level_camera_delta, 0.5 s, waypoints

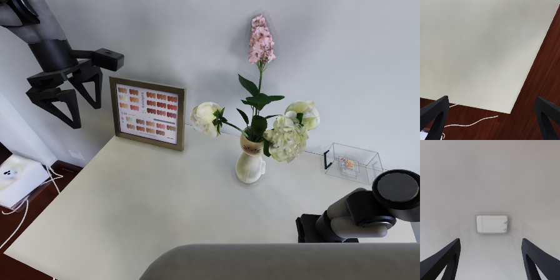R 249 533 167, 1 100 1, -100 1 8, 63. L -252 262 333, 15 97 -21, 2 -22 -98, 86. Base. Camera 575, 0 72 70, 100 0 0

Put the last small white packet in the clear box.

R499529495499500501491 L500500500500500500501 B500500500
